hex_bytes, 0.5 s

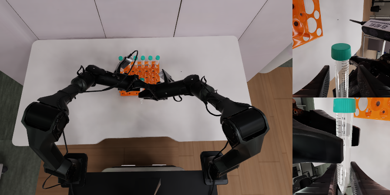R -10 761 253, -85 52 -2, 52 85 -1, 16. L -13 761 293, 86 51 -2, 51 -86 -2, 34. Camera 921, 1 95 30, 100 -1 0

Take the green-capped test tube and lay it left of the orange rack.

7FC8097FB800800800FD88018048048067FE809F2A
